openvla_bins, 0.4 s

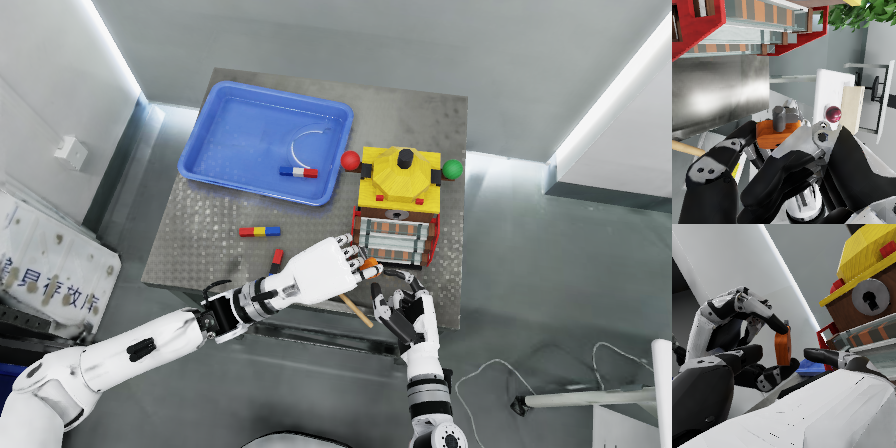R 73 88 686, -63 -78 0, 53 -43 73, 34, tips -5 107 213, -5 159 205, -15 117 145, -33 120 143, -51 125 142. L 58 71 687, 84 27 46, 53 -28 -80, 30, tips 86 96 177, 87 157 181, 74 120 126, 90 120 117, 107 125 111. Camera 799, 0 -41 -91

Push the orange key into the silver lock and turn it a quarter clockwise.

119 119 129 115 133 114 77 128 128 128 128 128 128 128 128 128 128 128 128 128 128 128 128 128 128 128 128 128 0 128 128 128 128 128 128 128 128 128 128 128 128 128 128 128
